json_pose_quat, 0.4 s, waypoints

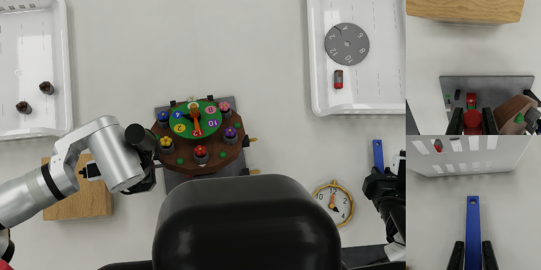R 224 -429 41, 69 -4 -72, -10 -99 -4, 20. L 263 128 152, 0 -10 -100, 100 8 -1, 20. Camera 134 10 1181, 18 -1 -98, -7 -100 0
{"right": {"position": [0.224, -0.429, 0.041], "rotation": [0.002, 0.925, -0.054, 0.375], "gripper": 0.020}, "left": {"position": [0.263, 0.128, 0.152], "rotation": [0.033, 0.675, 0.736, -0.036], "gripper": 0.020}}

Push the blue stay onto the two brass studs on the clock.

{"right": {"position": [0.240, -0.368, 0.071], "rotation": [-0.007, 0.950, -0.207, 0.232], "gripper": 0.000}, "left": {"position": [0.264, 0.128, 0.152], "rotation": [0.034, 0.676, 0.735, -0.036], "gripper": 0.000}}
